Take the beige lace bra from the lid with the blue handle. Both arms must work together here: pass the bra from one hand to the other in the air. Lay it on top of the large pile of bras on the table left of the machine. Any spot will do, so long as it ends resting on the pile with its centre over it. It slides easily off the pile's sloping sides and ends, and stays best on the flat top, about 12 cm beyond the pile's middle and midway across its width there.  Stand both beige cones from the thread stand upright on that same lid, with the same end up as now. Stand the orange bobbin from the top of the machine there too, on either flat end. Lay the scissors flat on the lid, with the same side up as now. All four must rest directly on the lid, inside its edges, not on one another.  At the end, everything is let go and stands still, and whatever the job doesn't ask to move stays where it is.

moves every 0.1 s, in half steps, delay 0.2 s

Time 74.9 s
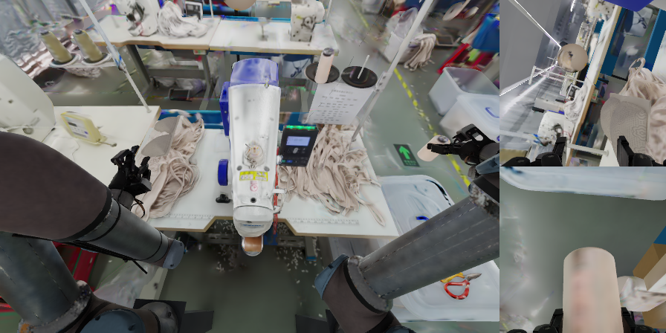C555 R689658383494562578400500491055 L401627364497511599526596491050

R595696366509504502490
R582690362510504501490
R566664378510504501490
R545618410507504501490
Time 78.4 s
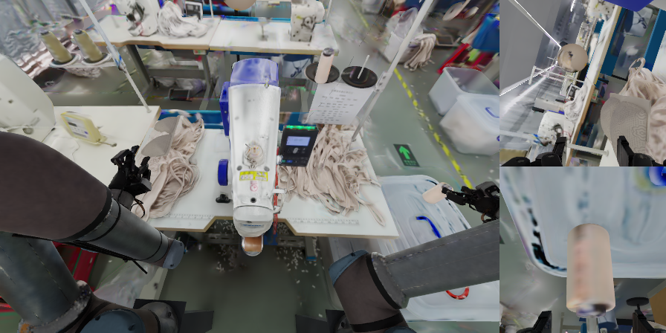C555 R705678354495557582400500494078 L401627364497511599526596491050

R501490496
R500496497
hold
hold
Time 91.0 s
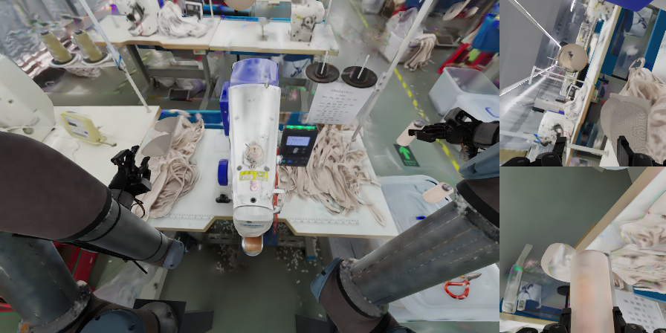C555 R658644389465559573410500456041 L401627364497511599526596491050

R569740359502514501490
R545680391502512501490
R535696372502512501490
R519684372502512501490
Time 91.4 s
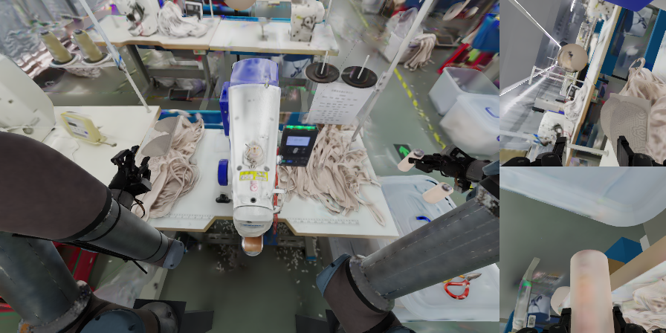C555 R667670374469558575408500461041 L401627364497511599526596491050

R510656388502512501490
R502612418502508501490
R497568451
R496538473
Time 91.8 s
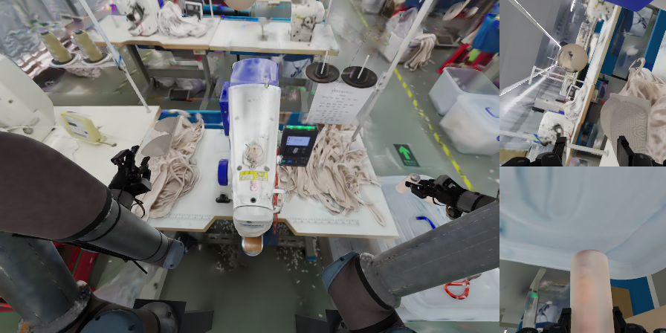C555 R670688362472558577406500465041 L401627364497511599526596491050

R496520486
R495510493
R495506496
R497504497
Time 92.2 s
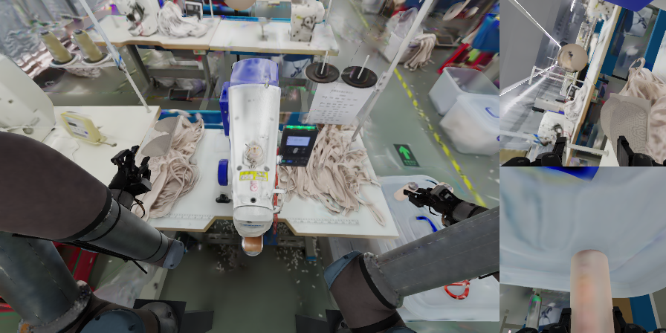C555 R670692359473557577406500466041 L401627364497511599526596491050

hold
hold
hold
hold
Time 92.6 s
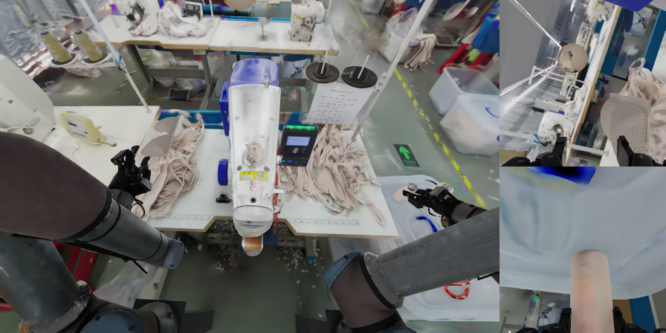C555 R669692358473557577406500466041 L401627364497511599526596491050

R500500500500500500524
R500500500500500500524
R500500500500500500524
R500500500500500500524
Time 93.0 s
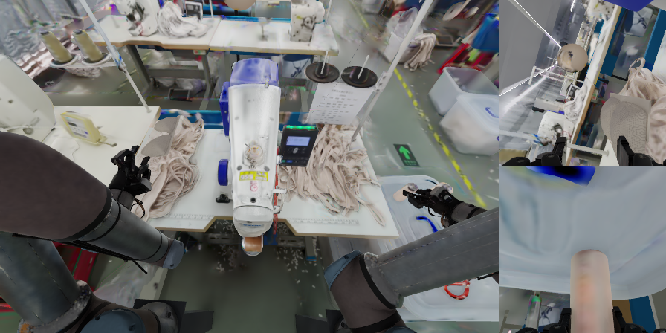C555 R669692358473557577406500466041 L401627364497511599526596491050

R500500500500500500523
R500500500500500500507
hold
hold
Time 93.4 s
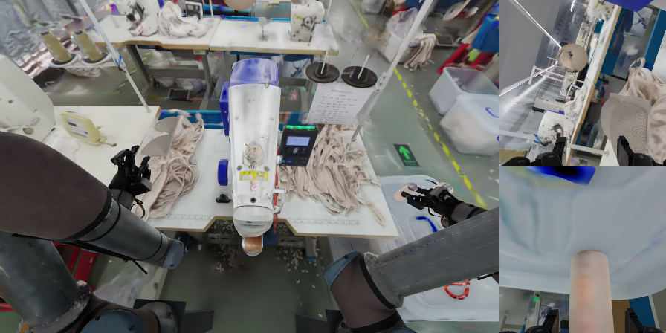C555 R669692358472557577406500466065 L401627364497511599526596491050

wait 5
R504468493
R507436482
R510398472
R513372466
R520352446
R524340428
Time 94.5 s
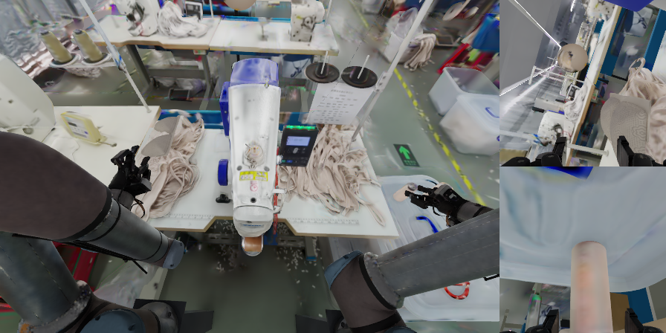C555 R670682356472557577406500466065 L401627364497511599526596491050

R520374439
R515410455
R509446474
R506472487
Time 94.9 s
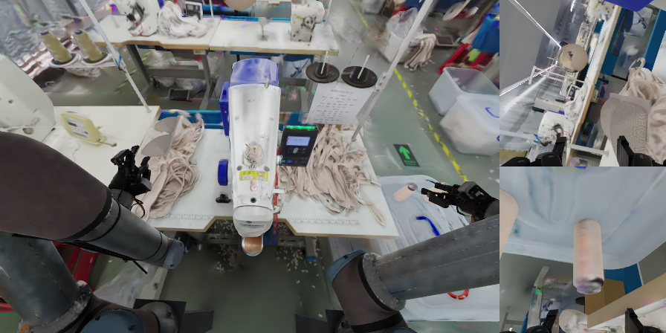C555 R672668349472557577406500466065 L401627364497511599526596491050

R505484494
R503492497
hold
hold
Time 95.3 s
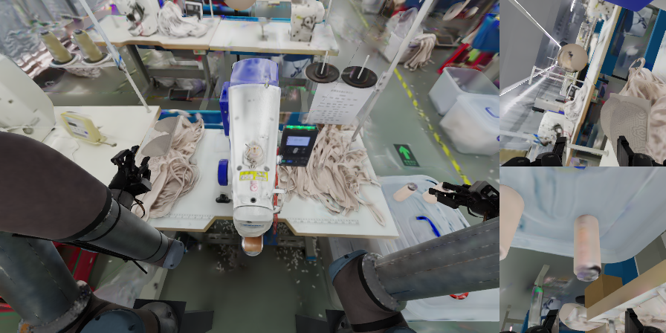C555 R673664347472557577406500466065 L401627364497511599526596491050

R500504503
R500504503
R500504503
R499506502
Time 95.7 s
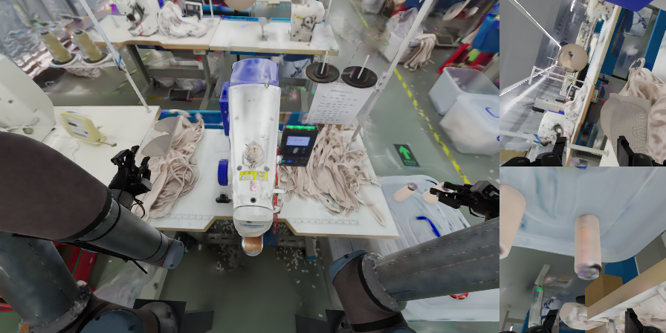C555 R673664347473557577406500466065 L401627364497511599526596491050

R499504502
hold
hold
hold
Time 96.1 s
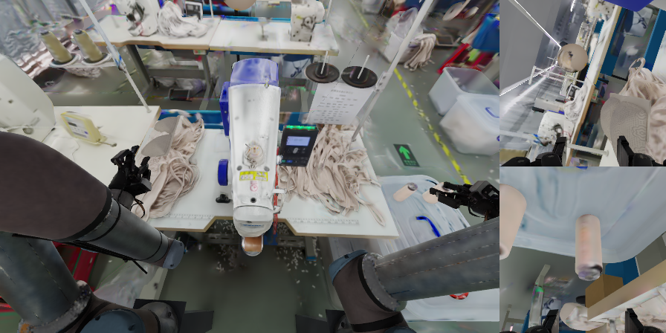C555 R673664347473557577406500466065 L401627364497511599526596491050

hold
hold
hold
hold
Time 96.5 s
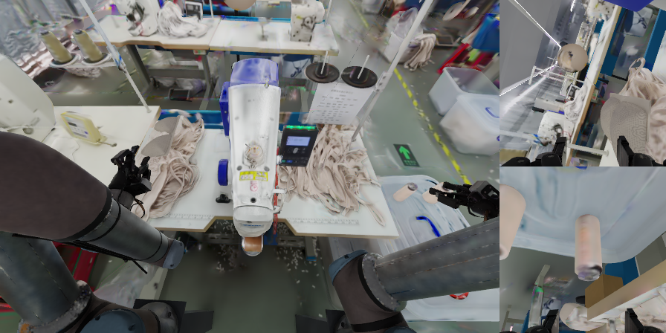C555 R673664347472557577406500466065 L401627364497511599526596491050

hold
hold
hold
hold
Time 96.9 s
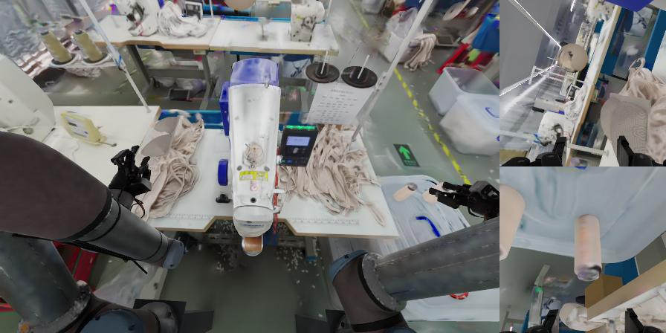C555 R673664347472557577406500466065 L401627364497511599526596491050

hold
hold
hold
hold
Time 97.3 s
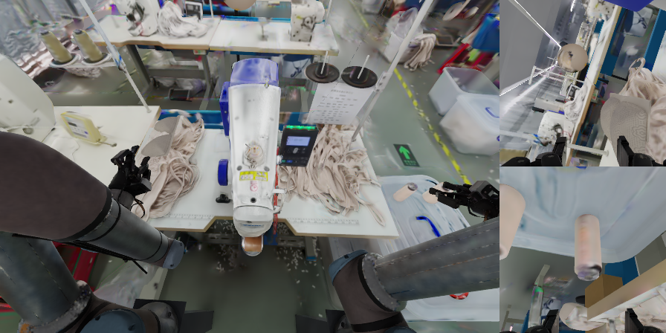C555 R673664347472557577406500466065 L401627364497511599526596491050

done
